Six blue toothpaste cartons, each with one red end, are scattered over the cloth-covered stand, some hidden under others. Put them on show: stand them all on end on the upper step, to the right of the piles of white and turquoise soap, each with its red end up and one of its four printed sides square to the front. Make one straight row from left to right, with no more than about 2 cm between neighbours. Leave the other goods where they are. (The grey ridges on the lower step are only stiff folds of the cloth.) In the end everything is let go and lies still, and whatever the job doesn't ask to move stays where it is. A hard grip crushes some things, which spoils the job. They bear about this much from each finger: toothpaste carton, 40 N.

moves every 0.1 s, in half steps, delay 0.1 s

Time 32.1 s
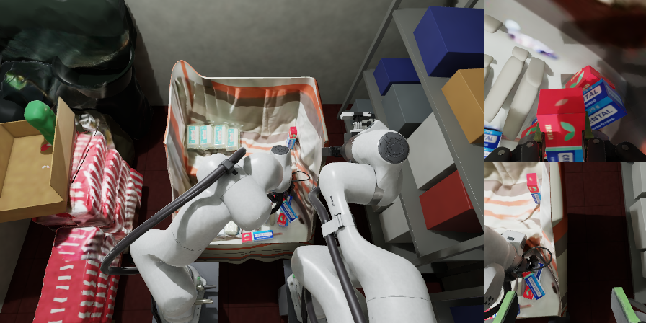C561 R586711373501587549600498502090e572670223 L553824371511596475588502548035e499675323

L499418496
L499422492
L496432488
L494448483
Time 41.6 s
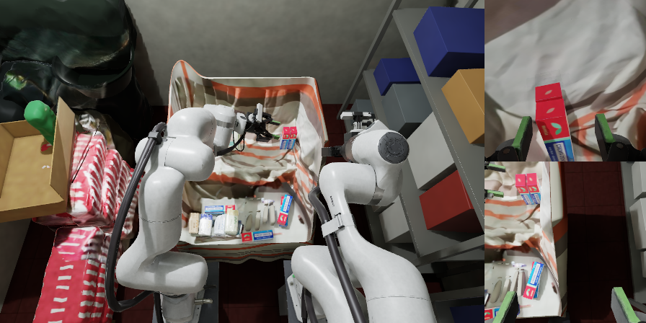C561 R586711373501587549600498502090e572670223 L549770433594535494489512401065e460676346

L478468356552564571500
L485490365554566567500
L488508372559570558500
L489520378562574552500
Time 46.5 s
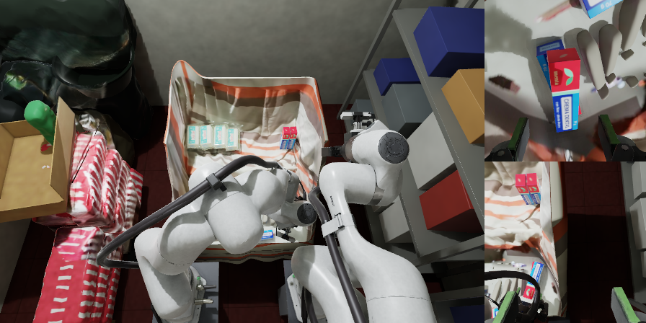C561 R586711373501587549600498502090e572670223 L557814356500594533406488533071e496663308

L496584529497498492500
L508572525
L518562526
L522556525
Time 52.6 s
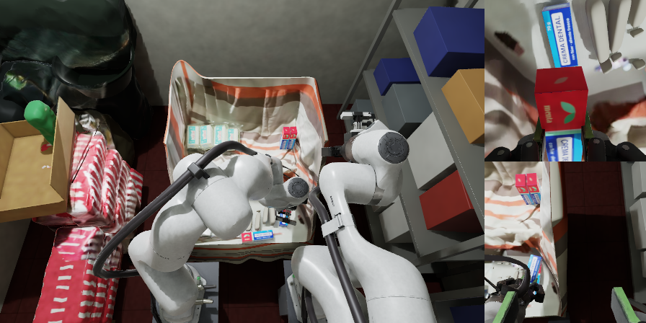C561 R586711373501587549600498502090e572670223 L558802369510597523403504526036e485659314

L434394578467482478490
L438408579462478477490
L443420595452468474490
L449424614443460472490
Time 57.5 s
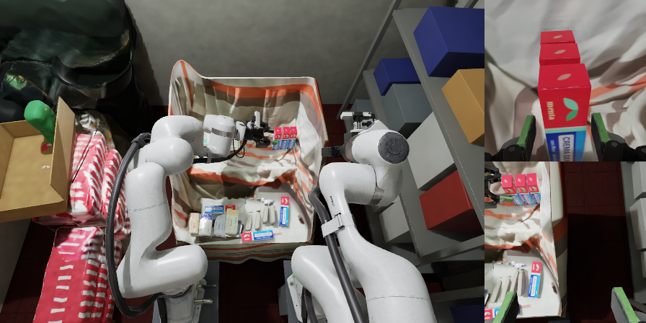C561 R586711373501587549600498502090e572670223 L549791439595530498499499400059e443698359

L496468499
L494452497
L487430496
L481414493
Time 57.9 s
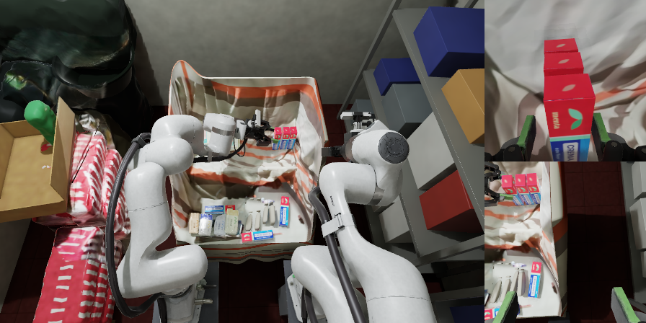C561 R586711373501587549600498502090e572670223 L550788440596530499499500400059e443697358

L478418487
L477428479
L480452473
L482472470
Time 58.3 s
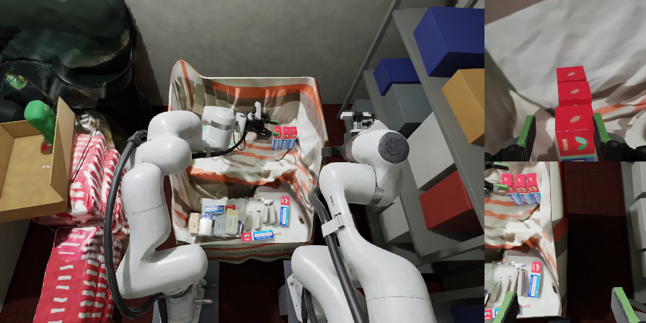C561 R586711373501587549600498502090e572670223 L549778443595530500500502400059e442691356

L484486470
L486490472
L487490478
L492490485
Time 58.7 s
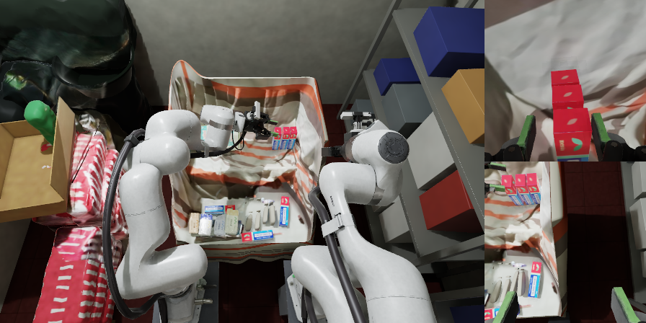C561 R586711373501587549600498502090e572670223 L547776441595530499499500400059e441689355

L497492492
L502494498
L504498501
L505500503
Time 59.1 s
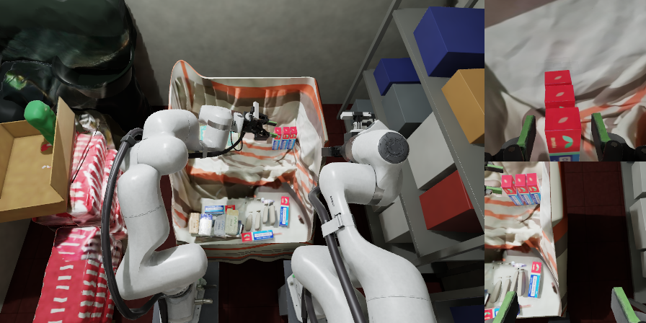C561 R586711373501587549600498502090e572670223 L546775439595531498498499400059e441686354

L503502506
L503502506
L503502506
L503504506
L503502506
L503504506
L503504506
L503502506
L503502506
L503504506
L503504504
L503504504
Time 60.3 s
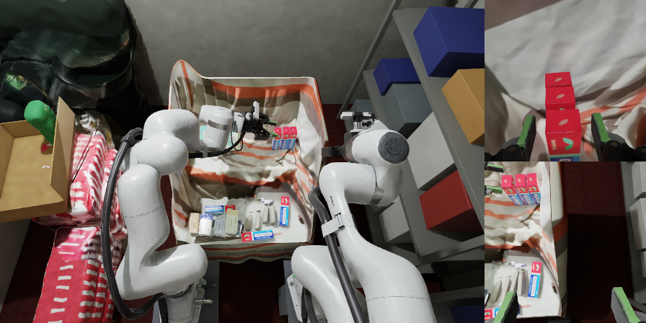C561 R586711373501587549600498502090e572670223 L547774439595530498499499400059e441686354

L501504504
L498502502
L498502502
hold
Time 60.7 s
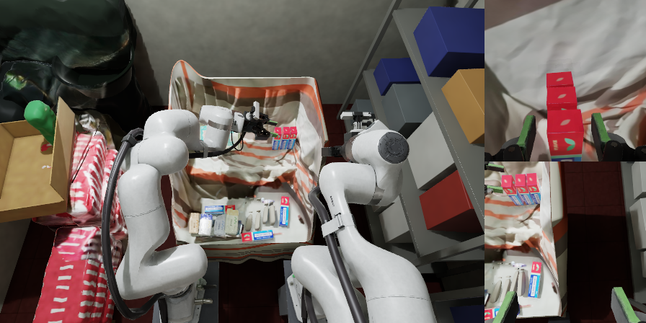C561 R586711373501587549600498502090e572670223 L547775439595530499499499400059e441687354

hold
L491492495500500500532
L485482492498498502532
L459456482495496507529
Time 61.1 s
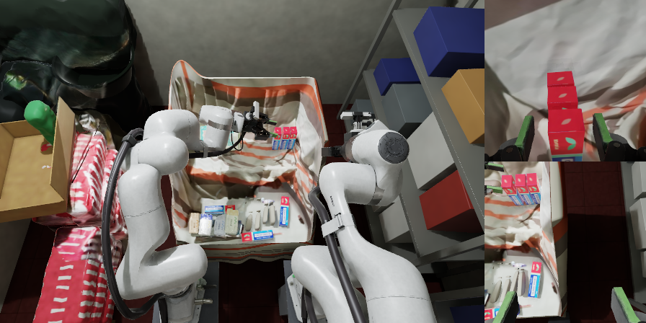C561 R586711373501587549600498502090e572670223 L547775439595530499499499400067e441686354

L435430471491492509519
L400400449486486516508
L377380427481482523500
L363376404476478530500
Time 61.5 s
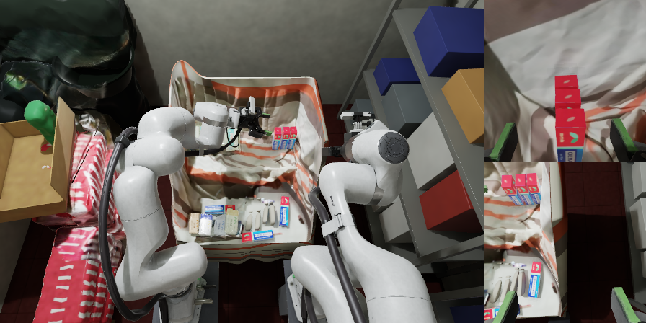C561 R586711373501587549600498502090e572670223 L540766441595532503504497400091e439679348

L357380387471474534500
L355394375467468539500
L354408369465464541500
L354422365466458543500
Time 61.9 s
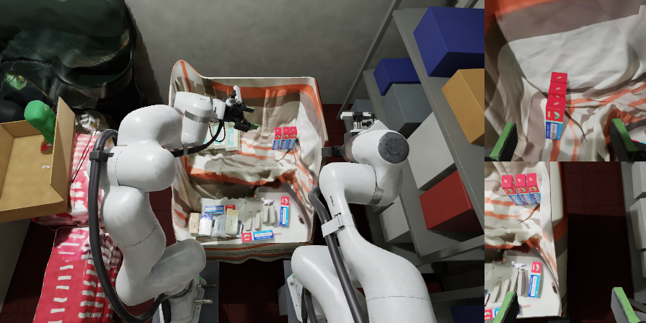C561 R586711373501587549600498502090e572670223 L521747433589544510517487402091e440658327

L352430365466452543500
L347436362466446543500
L347440360467444541500
L342448357469440541500
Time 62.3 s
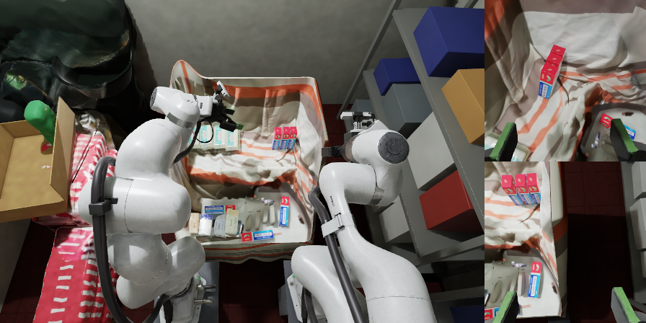C561 R586711373501587549600498502090e572670223 L502732420577560520540478411091e452645299

L340456355470438543500
L336462353471436540500
L336464353473434540500
L334468354475432538500
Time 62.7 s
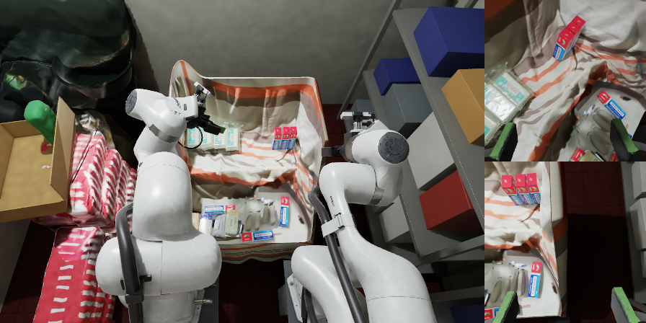C561 R586711373501587549600498502090e572670223 L482719405560574532566477428091e469646271

L334472356479430535500e620594360
L333478358480428533500e617604383
L333484360484426532500
L334496368486424530500
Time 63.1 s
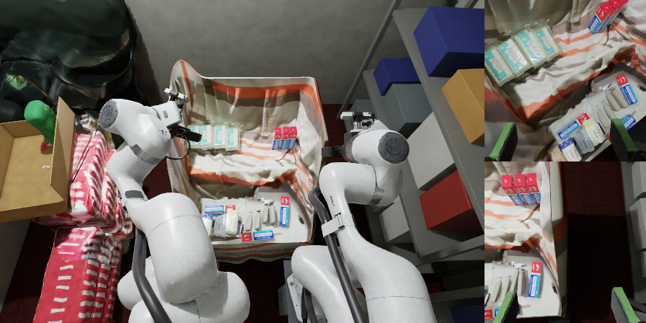C561 R586711373501587549600498502090e572670223 L459709388537583541588484454091e483656252

L337508374490422530500
L358536399492430527500
L380560422493436523500e590588491
L416574449492454517500e559558500
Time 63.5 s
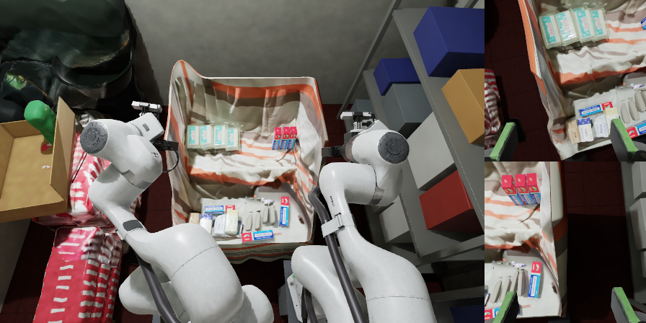C561 R586711373501587549600498502090e572670223 L439705374512586549599494485091e496669244

L440576472492470513500
L457562482491480511500
L464548487491486509500
L470538488491488507500
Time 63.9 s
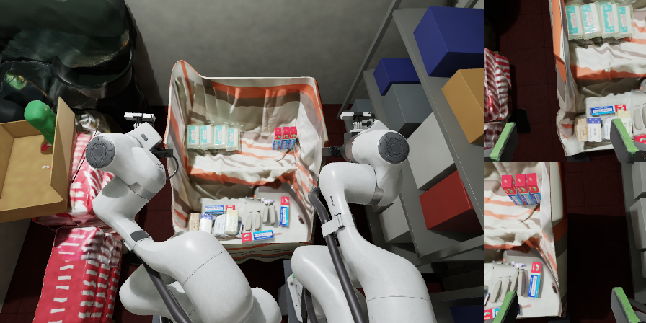C561 R586711373501587549600498502090e572670223 L434711371504587550600498496091e501674243

L472532488493488507500
L472532488493488507500
L472532488493488507500
L476528487493490507500
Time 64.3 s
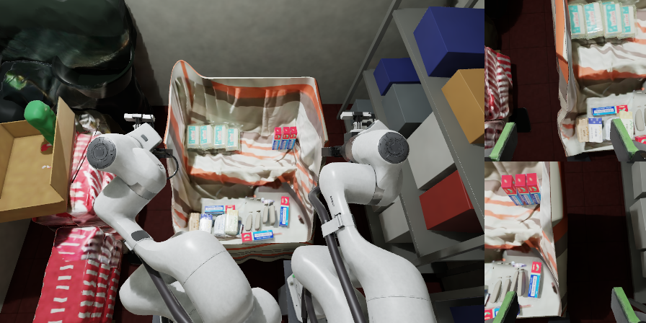C561 R586711373501587549600498502090e572670223 L433712371502587549600498498091e501674243

L482518488495494505500
L489508493
L495500497
hold
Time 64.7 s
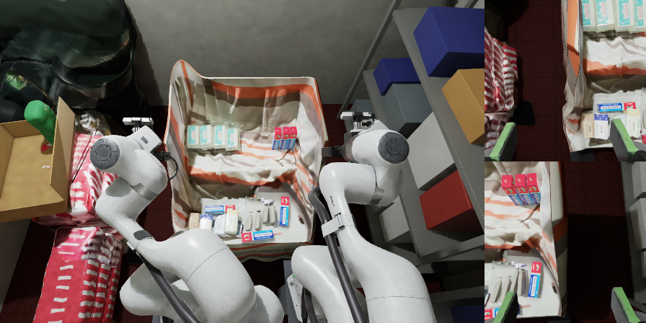C561 R586711373501587549600498502090e572670223 L430715370499588547600501502091e502675244

hold
hold
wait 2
R492510499498500498471
R482518501498498498471
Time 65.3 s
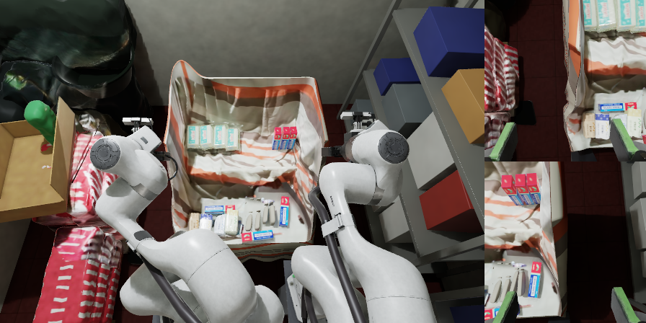C561 R586711373501587549600498502089e572669223 L430715369498588547600501502091e503675244

R458546500491496495474
R433572499487494494485
R401606498479488491495
R380626497472484488500
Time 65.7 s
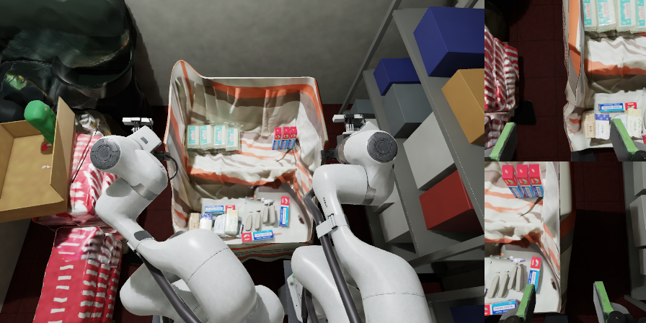C561 R581716372503589545600494505061e573668224 L430715369498588547600501502091e503675244

R368638494466478487500
R364642493460474485500
R365642487453468484500
R366642482447462485500
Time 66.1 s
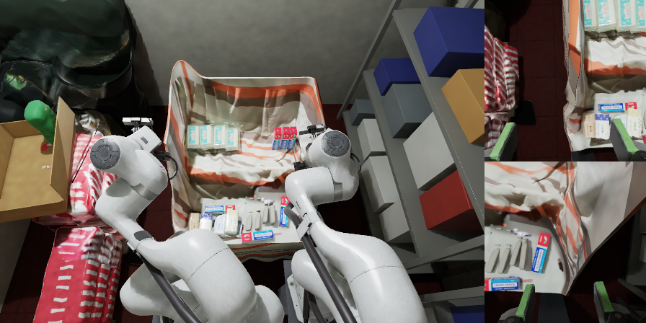C561 R564736369507596528597487519061e575661233 L430715369498588547600501502091e503675244

R367636476441454486500
R369630472438448487500
R371628460436440489500
R374626451436432491500
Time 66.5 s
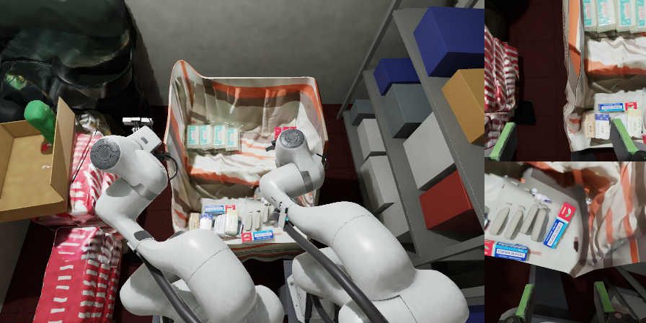C561 R546755363513599505588486545061e575648254 L430715369498588547600501502091e503675244

R374624439442426492500
R377620430449422493500
R378620422458418492500
R381618418469414492500
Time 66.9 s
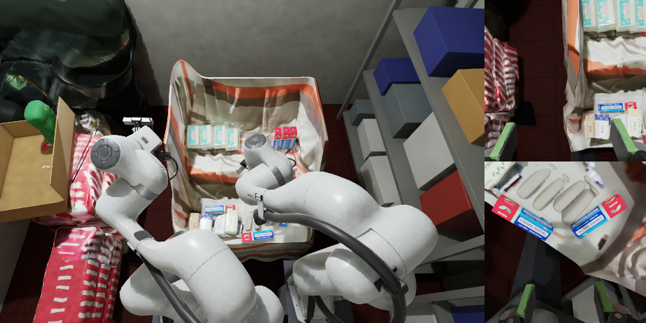C561 R529774354521597485565498576061e568642279 L430715370498588547600501502091e503675244

R390624421482412490500
R398628421494410489500
R415634427500416488500
R428638431504424485500
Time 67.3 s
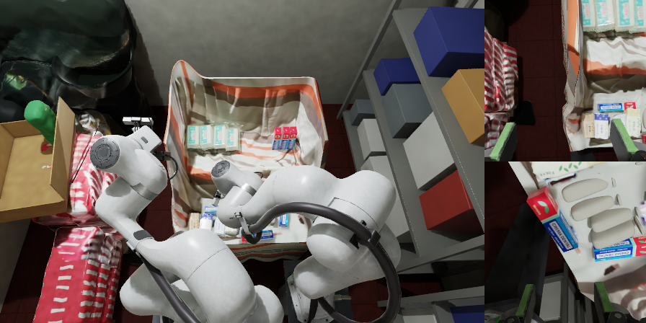C561 R514791340534593488525503597061e558645296 L430715370499588547600501502091e502675244

R451630450504442487500
R467622466503458492500
R481596482499478496500
R492572497500490500500
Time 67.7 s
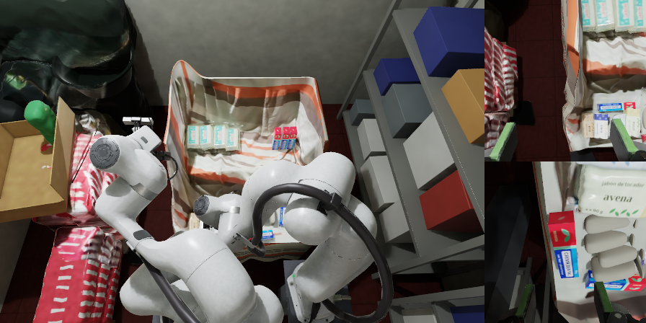C561 R509808332542591502493501600061e546651309 L430715370499588547600500502091e502675244

R493542505
R493522507
R491510505
R490504503505500503500
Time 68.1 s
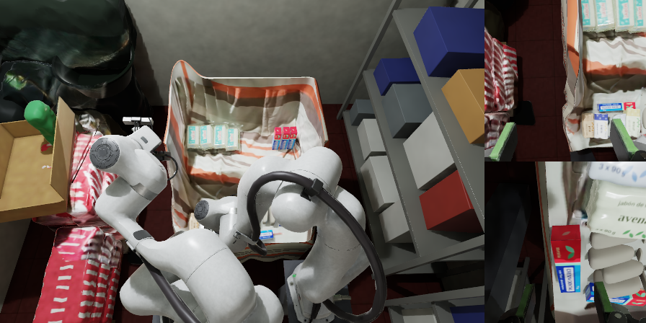C561 R509815331543590501491503600061e542655316 L430715370499588547600500502091e502675244

R490504503
R492504503
R494504501
hold
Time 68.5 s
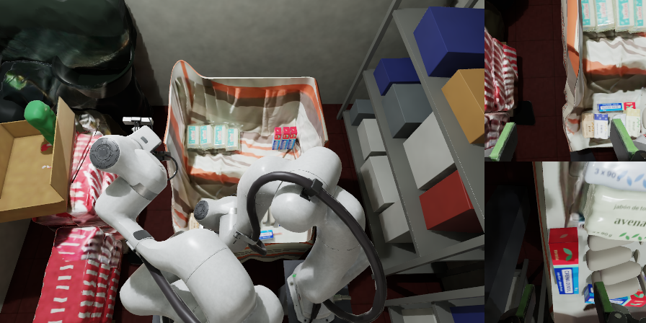C561 R508815332542591502491502600061e542655316 L430715370499588547600500502091e502675244

hold
hold
hold
hold
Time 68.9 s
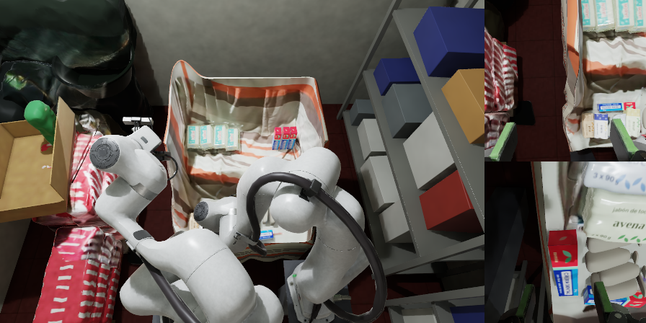C561 R508816332542591503491501600061e541656316 L430715370499588547600500502091e502675244

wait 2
R504510499500498502500
R506522499
R512548498501496508500
R518568497500494514500
R522570495498496512500
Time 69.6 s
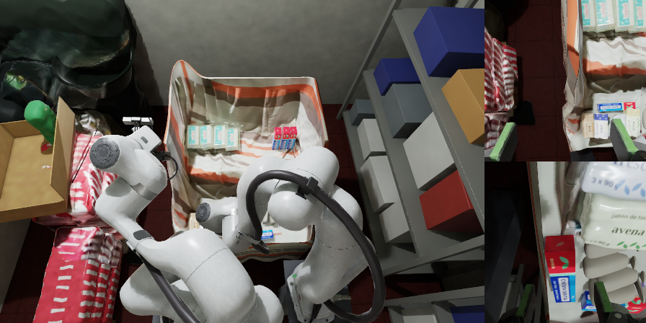C561 R508819333539592505489500599061e540657318 L430715370499588547600500502091e502675244

R523564493497498506500
R519550493
R512542496
R508536501
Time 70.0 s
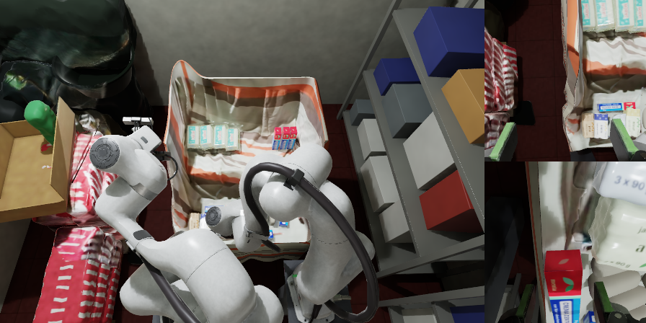C561 R512829332535593504487500599061e537662323 L430715370499588547600500502091e502675244

R505536503
R501530506
R499526506
R497518506
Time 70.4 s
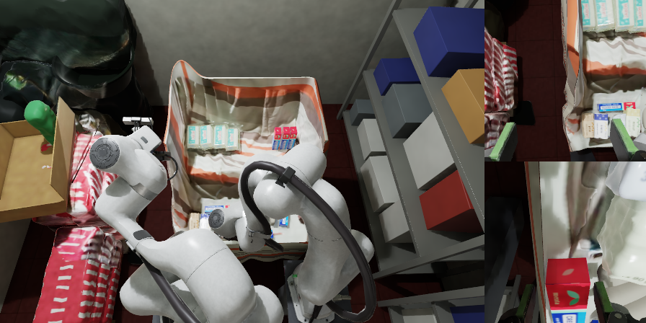C561 R514833331535593504487501599061e534665326 L430715370499588547600500502091e502675244

R495514507
R495506507
R493502507
R493502505502500502460
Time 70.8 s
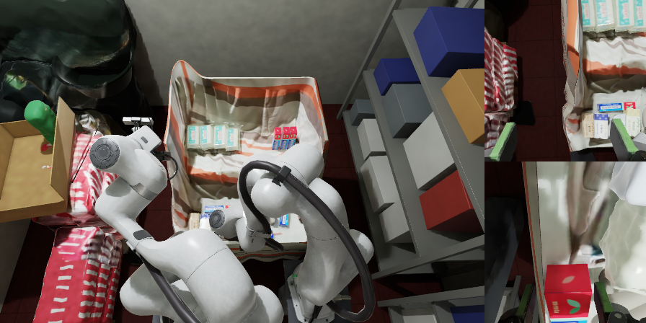C561 R514835331536593504487501599061e533667327 L430715370499588547600500502091e502675244

R495502505502500502460
R495502505502500500460
R495500505500500500460
R495500505500500500462
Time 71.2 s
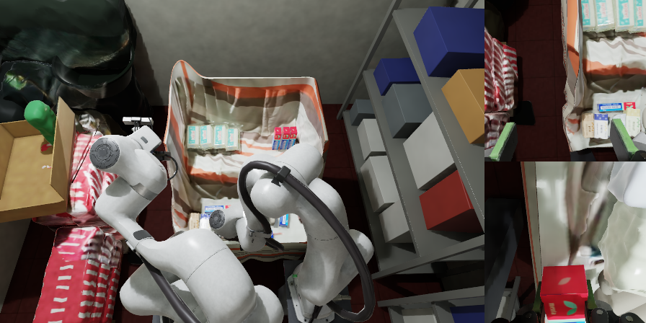C561 R514835332535594504487500599037e533667327 L430715370499588547600500502091e502675244

R497502505500500500464
R495492505500500500465
R492484503500500500465
R488464504
R484442502
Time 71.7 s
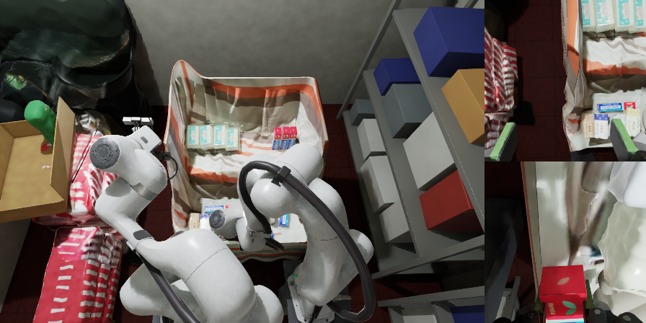C561 R514835332535594504487500599035e533667326 L430715370499588547600501502091e502675244

R482422503
R490408503
R503412504
R512422502
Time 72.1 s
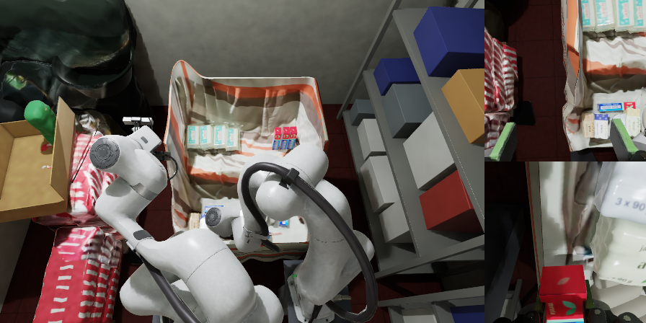C561 R509829332533594504488500599035e536663324 L430715370499588547600501501091e502675244

R518440501501498494490
R520454499499498494490
R520466499499500494490
R520474497497500494490
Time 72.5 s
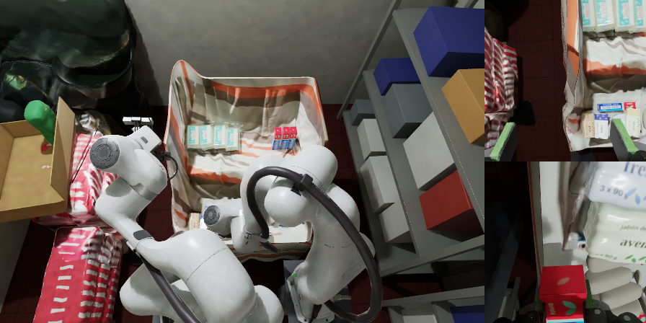C561 R508823332533594505488499599035e540658319 L430715370499588547600501501091e502675244

R518476499497500494490
R516478498497498494490
R516478500499498494490
R512480500
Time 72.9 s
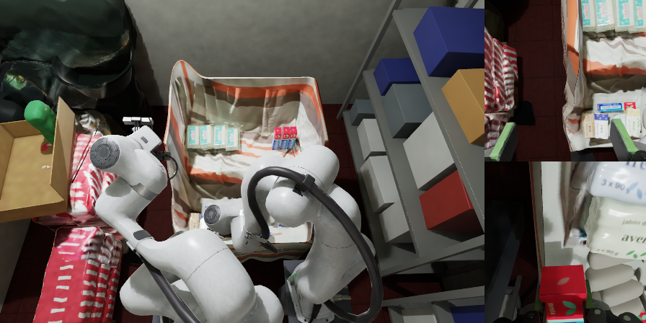C561 R509822332534594504488500599035e540658319 L430715370499588547600501501091e502675244

R508484501
R504490499
R502496500
hold
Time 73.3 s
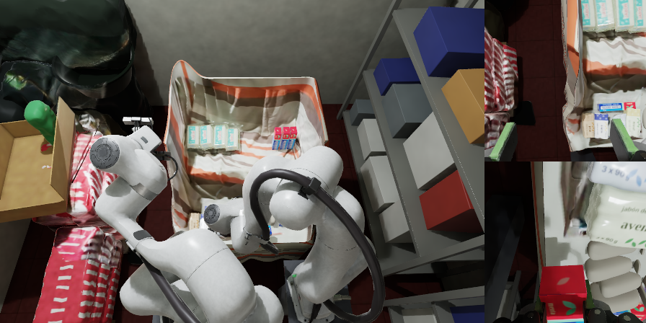C561 R511820332535593505487500599035e542656317 L430715370499588547600501501091e502675244

hold
R498504500
R498504500
R498504500
R498504500
R498504500
R498504500
R498504500
R498504500
R498504500
R498504500
R498504500
R498504500
R496502501
R496502503
R496502503
hold
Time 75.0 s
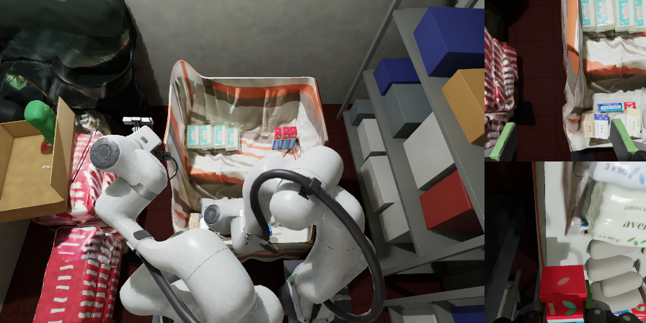C561 R511820332535593505487500599035e542656317 L430715370499588547600501501091e502675244

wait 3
R501488506
R503476510
R510444529504512497490
R515412546509522495490
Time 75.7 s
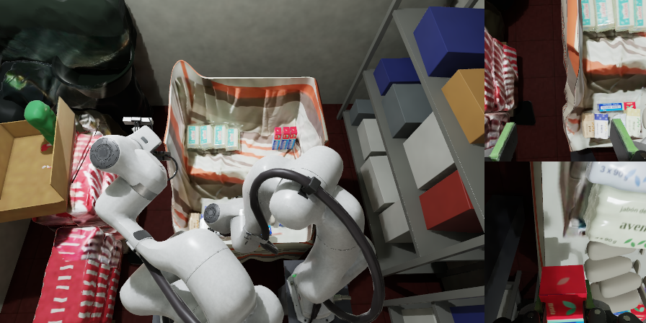C561 R510819333535594504488500599035e543655317 L430715370499588547600501501091e502675244

R524378582519538489490
R531358607526550486490
R538356626532560485490
R541364636536568483490
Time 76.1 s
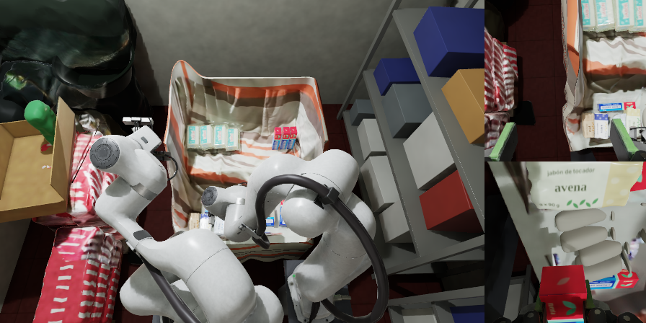C561 R513806345540591504508493599035e549651311 L430715370499588547600501501091e502675244

R544382643540574482490
R540396644542580482490
R537412646546582481490
R533422649550582479490
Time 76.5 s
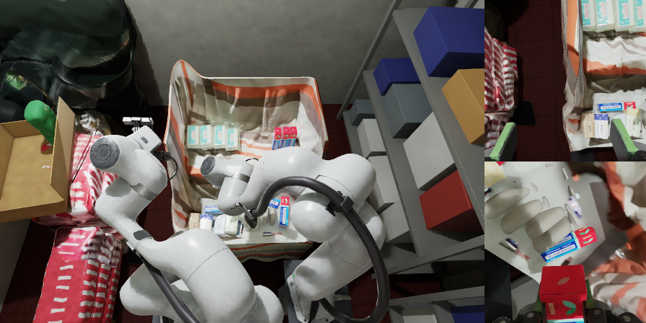C561 R520788367549587504542472586035e553648309 L430715370499588547600501501091e502675244

R531436651555582476490
R527448652559584474490
R525458646565584473490
R520464641569584470490
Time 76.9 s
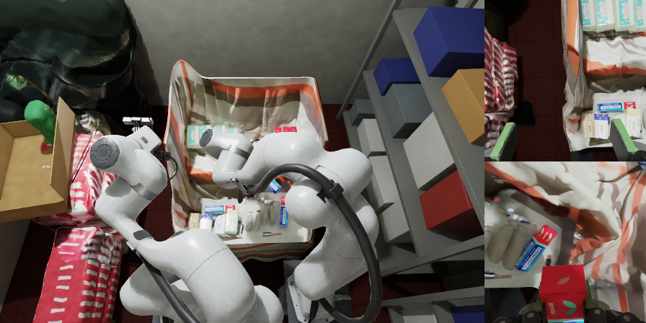C561 R526777389559581504569448551035e552652316 L430715370499588547600501501091e502675244

R514470627572582470490
R509472618576580469490
R505478606581578470490
R504480598585574470490
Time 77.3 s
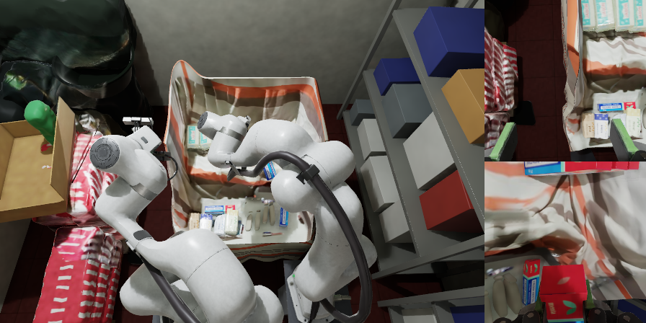C561 R531772407570572503572430497035e546659326 L430715370499588547600501501091e502675244

R502484589587572470490
R502486583588570467490
R501490577593566469490
R498494573595562469490
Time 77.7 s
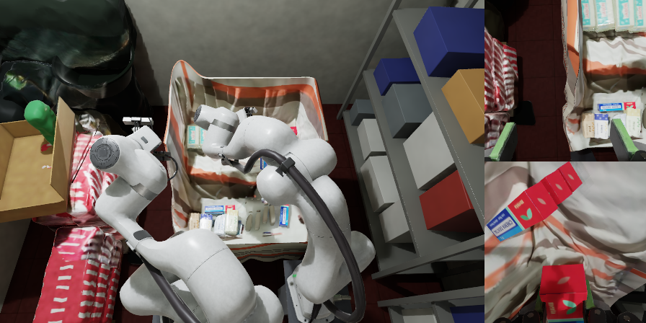C561 R533771419579561502551435444035e538669333 L430715370499588547600501501091e502675244

R499498567597558468490
R499500563597554468490
R498504559593548469490
R500506557591542469490
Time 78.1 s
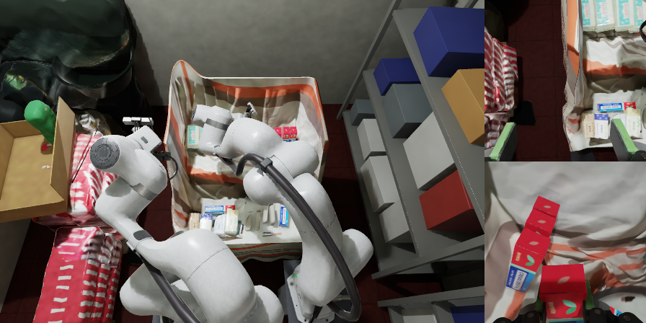C561 R535772428587549502521466408035e530680338 L430715370499588547600501501091e502675244

R507518562567530476490
R515530565546518481490
R518530554527510488490
R516528540515504490490
